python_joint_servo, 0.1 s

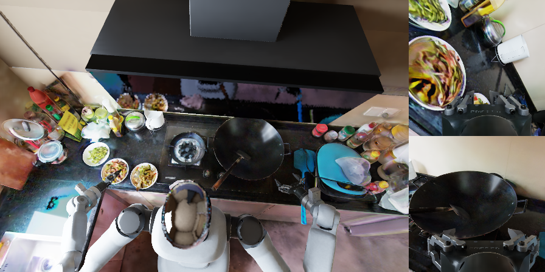R joints -142 49 110 122 54 -31 -50, 297 -453 286, 75 33 -58, 39 -92 -1, 102. L joints 138 -53 -80 -104 -105 40 20, 293 486 117, 81 -32 -50, 29 -52 80, 31. Camera -93 -42 1394, 47 2 -88, 8 -100 2
right.servo_j([-2.483, 0.847, 1.920, 2.131, 0.940, -0.535, -0.867])
right.gripper.move(0.102)
left.servo_j([2.404, -0.922, -1.402, -1.816, -1.835, 0.699, 0.345])
left.gripper.move(0.031)

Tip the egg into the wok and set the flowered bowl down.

left.servo_j([2.537, -0.940, -1.341, -1.836, -1.877, 0.640, 0.413])
left.gripper.move(0.023)
